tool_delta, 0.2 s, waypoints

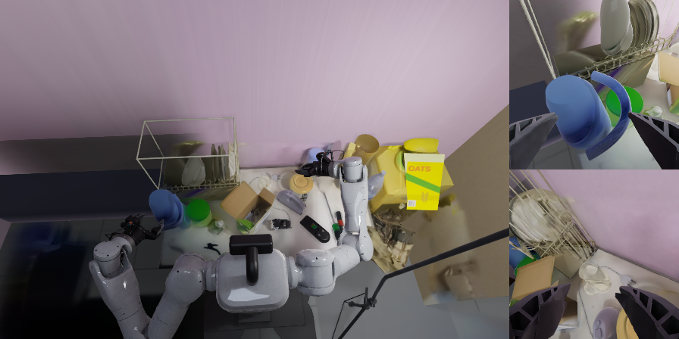R 221 1125 648, -77 54 34, 61 46 65, 55. L -424 1079 387, 27 58 77, 94 3 -35, 79. Camera 1381, 0 87 50, 100 0 0

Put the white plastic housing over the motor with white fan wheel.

R495503499492481497492
